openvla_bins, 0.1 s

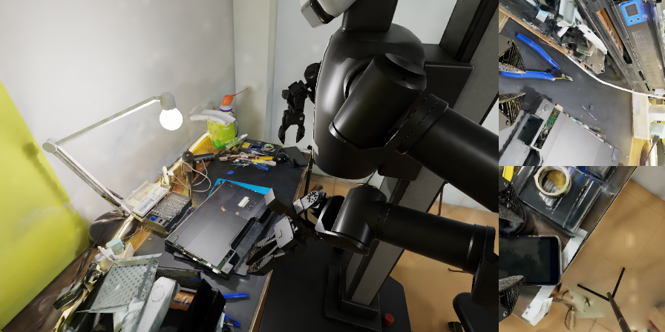R 193 -113 1222, -1 75 66, 98 -13 16, 61. L 2 263 673, -71 64 30, -8 -49 87, 22. Camera 717, 0 -79 -61

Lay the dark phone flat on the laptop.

131 128 128 126 129 128 171 128 128 128 128 128 128 63
